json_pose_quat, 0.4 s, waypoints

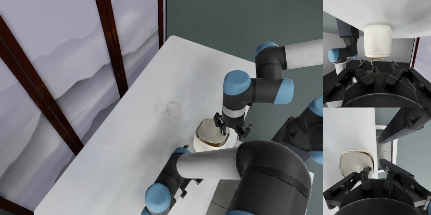R 287 9 180, -18 1 -98, -98 5 18, 52. L 372 124 135, -14 -99 0, 99 -14 0, 85. Camera 296 522 1017, 28 -49 -83, -87 -48 -1
{"right": {"position": [0.287, 0.009, 0.180], "rotation": [0.062, 0.688, -0.721, -0.063], "gripper": 0.052}, "left": {"position": [0.372, 0.124, 0.135], "rotation": [0.466, 0.533, 0.464, -0.533], "gripper": 0.085}}

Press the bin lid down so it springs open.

{"right": {"position": [0.278, 0.010, 0.216], "rotation": [0.060, 0.688, -0.721, -0.063], "gripper": 0.085}, "left": {"rotation": [0.466, 0.532, 0.463, -0.533]}}
